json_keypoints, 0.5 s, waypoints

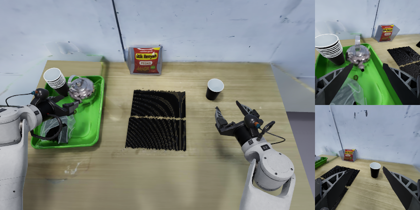R 467 -289 193, 93 27 -24, 27 -96 -2, 82. L 510 312 141, 73 -32 -61, -30 -94 13, 82. Camera 98 -47 832, 50 1 -87, 3 -100 0
{"right": {"points": [354.7, -320.6, 222.5, 453.0, -239.5, 194.7, 480.4, -337.9, 192.3]}, "left": {"points": [422.6, 350.3, 214.0, 494.7, 263.8, 148.2, 525.5, 360.3, 134.5]}}

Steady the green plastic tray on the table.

{"left": {"points": [433.8, 500.3, 179.2, 517.4, 437.0, 101.6, 508.5, 536.1, 78.4]}}
